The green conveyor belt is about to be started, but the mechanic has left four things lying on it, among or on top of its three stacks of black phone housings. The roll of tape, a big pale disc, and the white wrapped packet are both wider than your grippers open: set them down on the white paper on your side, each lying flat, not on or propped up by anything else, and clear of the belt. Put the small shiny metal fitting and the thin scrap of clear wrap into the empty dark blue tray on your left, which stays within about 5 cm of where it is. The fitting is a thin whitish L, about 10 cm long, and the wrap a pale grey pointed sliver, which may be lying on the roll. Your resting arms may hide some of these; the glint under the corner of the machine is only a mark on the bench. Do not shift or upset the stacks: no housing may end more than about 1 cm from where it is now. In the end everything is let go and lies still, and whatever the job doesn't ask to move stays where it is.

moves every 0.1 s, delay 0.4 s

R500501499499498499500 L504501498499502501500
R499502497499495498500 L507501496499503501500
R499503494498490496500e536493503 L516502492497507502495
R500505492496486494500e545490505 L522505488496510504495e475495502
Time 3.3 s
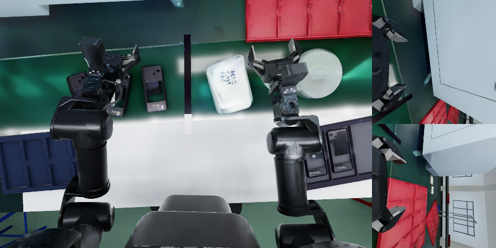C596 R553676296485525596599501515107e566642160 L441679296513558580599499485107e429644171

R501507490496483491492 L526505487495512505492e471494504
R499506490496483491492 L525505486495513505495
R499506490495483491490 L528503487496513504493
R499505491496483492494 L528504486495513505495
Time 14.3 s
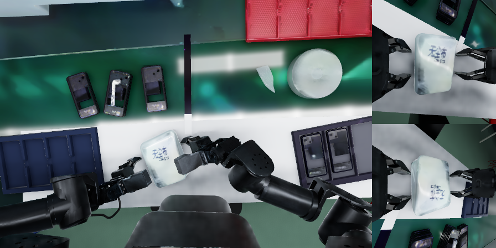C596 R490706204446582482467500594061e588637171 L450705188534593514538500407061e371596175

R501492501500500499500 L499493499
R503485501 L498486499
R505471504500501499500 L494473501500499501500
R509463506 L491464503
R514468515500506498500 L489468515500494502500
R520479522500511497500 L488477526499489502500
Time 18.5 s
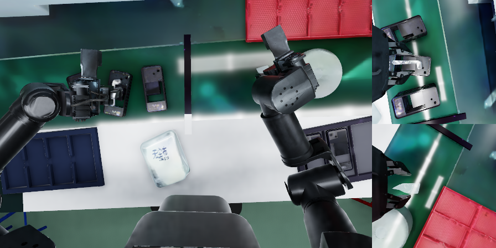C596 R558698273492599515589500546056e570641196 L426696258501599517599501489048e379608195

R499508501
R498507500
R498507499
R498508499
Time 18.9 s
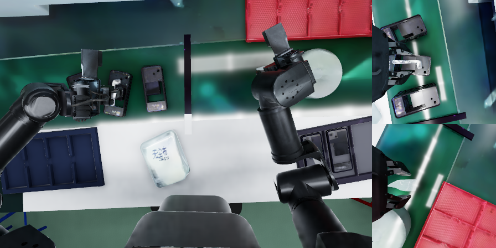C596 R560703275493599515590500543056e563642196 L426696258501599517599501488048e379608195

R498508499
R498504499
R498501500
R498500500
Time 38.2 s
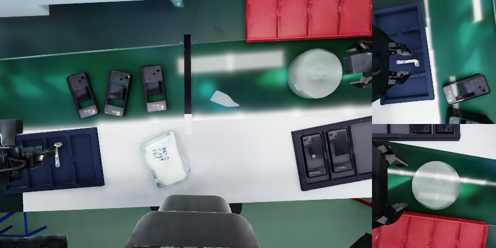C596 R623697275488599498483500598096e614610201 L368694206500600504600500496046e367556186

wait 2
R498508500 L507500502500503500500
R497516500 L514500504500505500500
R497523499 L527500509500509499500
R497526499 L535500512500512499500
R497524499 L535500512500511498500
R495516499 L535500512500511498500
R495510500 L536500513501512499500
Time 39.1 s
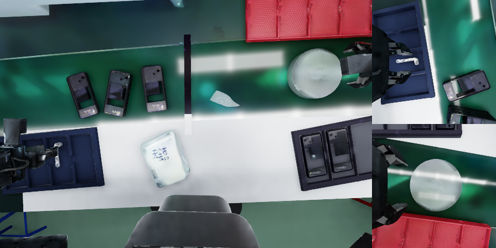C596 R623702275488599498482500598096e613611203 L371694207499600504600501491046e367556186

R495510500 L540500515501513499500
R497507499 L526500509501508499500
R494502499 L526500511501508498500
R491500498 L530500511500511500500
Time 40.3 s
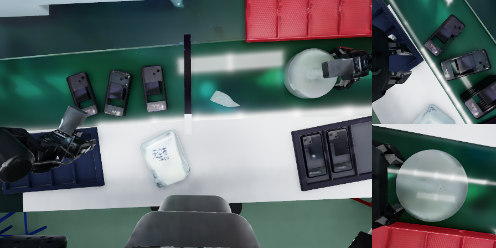C596 R616712275488599498483500598097e608616204 L405694216502600502586499449046e366573185

R481501494499499503500 L540499516502513498500
R488501495 L526498513502507499500
R487501496 L526498511501507499500
R485501495499500502500 L530499511501511499500
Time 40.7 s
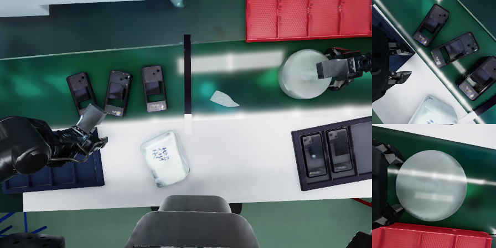C596 R611712274485599498483500599098e609617202 L416694219503600502578499438046e368586185

R480501494499500503500 L539499515501513498500
R487501496 L525499510501508499500
R486501496499499503500 L525499511501508499500
R483501495499499503500 L528500511501511500500e517516527
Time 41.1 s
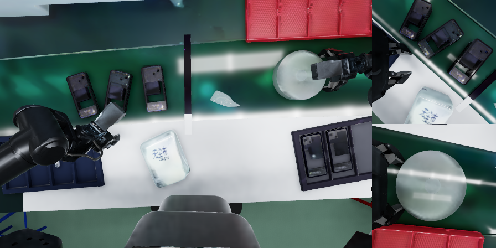C596 R606712273484599497483500598098e609617200 L427693223504600502569499428046e373600188

R479501494499499503500 L539499515501513499500e521518534
R486501495 L522499511501508500500
R487501495 L523498511501508499500
R484501495499500502500 L528499511501511500500
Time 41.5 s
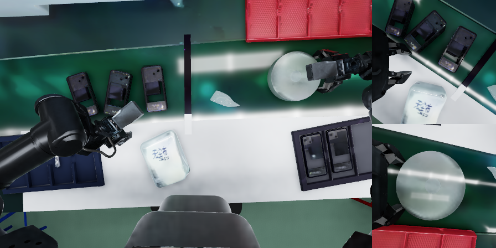C596 R601712272481598497483500599098e609618199 L438693226505600501558498419046e380610194

R480501494499500504500 L538499513501513499500
R486501495499500503500 L522499510501508500500
R487501496 L522499509501508500500
R483501495499500502500 L529500511500511500500e522496534
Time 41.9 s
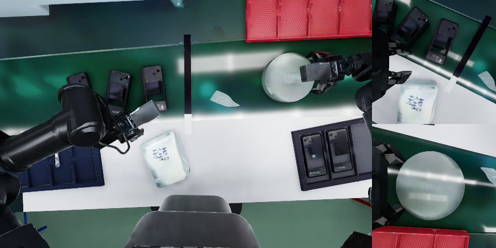C596 R596712271480598496483500598098e608619197 L449693230506600501547498412046e386615204

R479501494499499504500 L537498513500514499500e528495540
R486501495 L521498512502508500500
R486501495 L522498510502508500505
R483501494499500502500 L529500510500511500505e526491531
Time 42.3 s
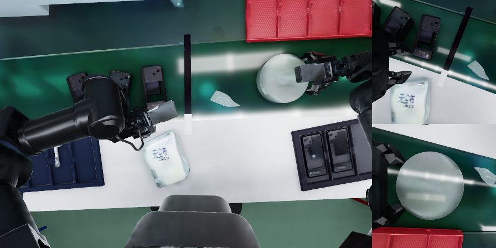C596 R591712270477597496483500599098e608620196 L460693233507600500534498406046e394616215

R480501494499499503500 L538498512501514500500e533485538
R487501495 L520499511502509501500
R490501496 L522499510501508500500
R491501496 L528500511501511500500
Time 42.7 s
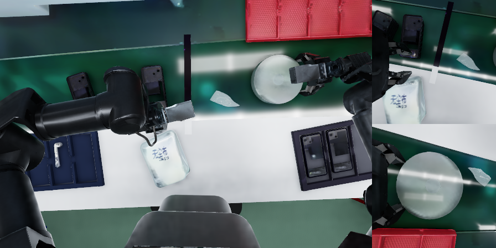C596 R586712270475597496483500599098e607621195 L471693236507600499521498402049e403615225

R490501495499500502500 L538498513501513499500e536477531
R492502496 L521498508501508500500e523477524
R496501497 L518498512502509501500
R496501497 L527500512501511501500
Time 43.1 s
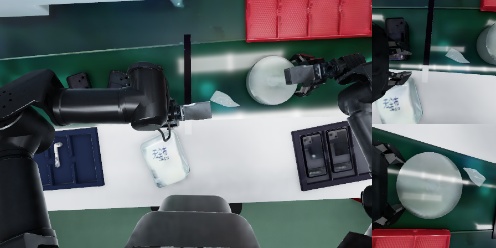C596 R582712269473596496483500598098e606622194 L482693240507600499507498400051e413610236

R496501497 L537498513502513500500
R497501497 L522499509501508500500
R497501497 L521499509501508500500e524484510
R497501497 L528500511501511500500e531483510
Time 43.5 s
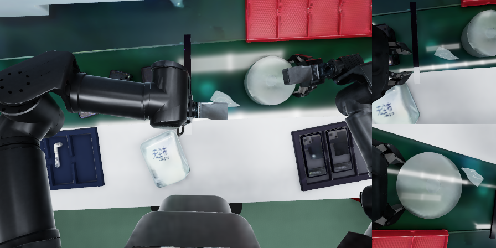C596 R581712269472596496483500599098e606622194 L493693243508600497493498400051e425603244

R497501498 L536498514502514500500
R497501498 L521499509501508500500
R498501498 L520504508501508500500
R499501498 L525510509501510500500
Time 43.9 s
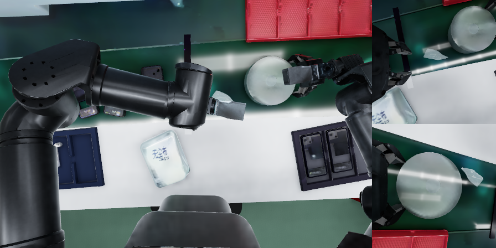C596 R581712269472596496483500599098e606622194 L504693246508600497480498402051e436597248

R499501498 L525509508501509500500e517521491
R499501498 L514516500500504500500
L508521495
L505520494498501500500
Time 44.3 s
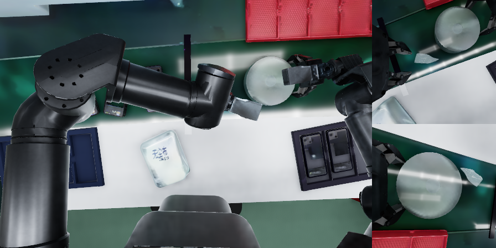C596 R581712268472596495483500598098e606623194 L515693250508600497466499406051e447594250

L506516495
L506512496
L505508495
L504506497
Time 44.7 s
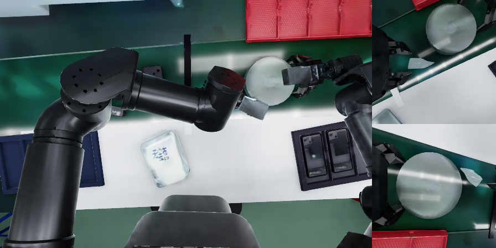C596 R580712268472596495483500598098e606623194 L519699252507600498460501408051e450603246

L503507497
L503508497
L503508497
L503507497
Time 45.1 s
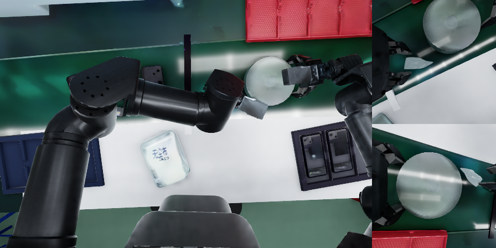C596 R580712268472596495483500598098e606623194 L520704252507600497460500409051e450609243

L503504497
L503501497
L503500498
L503500498
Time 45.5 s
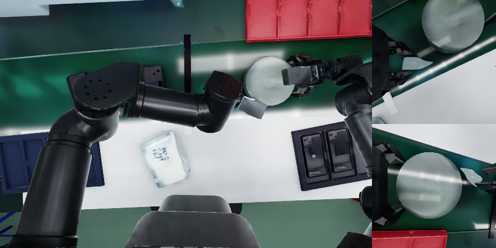C596 R580712268472596495483500598098e606623194 L520707252507600497460500409051e450611241

L503500498
L503500498
hold
hold
hold
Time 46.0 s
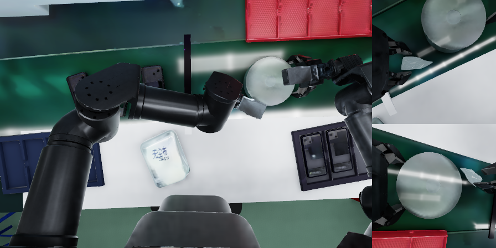C596 R580712268472596495483500598098e606623194 L521708252507600496460499409051e450612240

hold
L500502500501501500500
L500505501
L499507500
L499508498
L500505499
